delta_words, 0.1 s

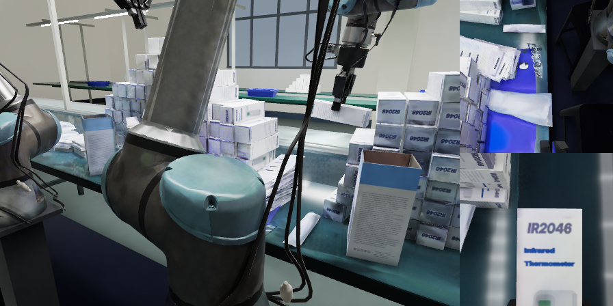R 319 116 871, -13 99 8, 55 1 83, 48. L -208 -96 740, 29 94 -19, -55 0 -84, 6. Camera 347, 0 29 96, 100 0 0

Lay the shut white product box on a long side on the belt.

R right 1 down 3 away 3 tipaway 0 close 1 L right 0 open 1
